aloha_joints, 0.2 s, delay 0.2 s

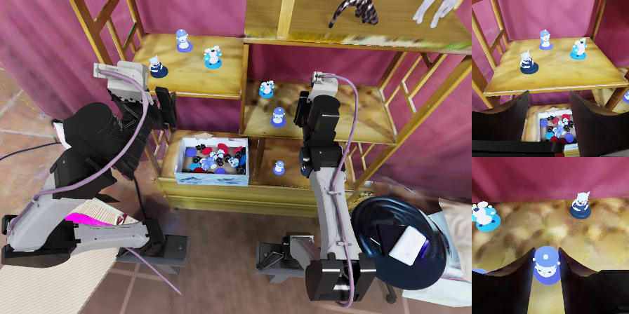R joints 4 59 63 -13 6 1, 360 -222 346, 99 -4 -16, -4 -100 1, 31. L joints -60 49 87 -30 -55 7, 210 147 505, 99 -8 8, -8 -100 -1, 58. Camera -196 -47 900, 54 3 -84, 8 -100 1
[-1.050, 0.858, 1.512, -0.516, -0.960, 0.123, 0.67, 0.072, 1.035, 1.092, -0.223, 0.107, 0.012, 0.36]

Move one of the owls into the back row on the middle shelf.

[-1.050, 0.858, 1.512, -0.516, -0.960, 0.122, 0.67, 0.072, 1.035, 1.103, -0.225, 0.107, 0.012, 0.16]
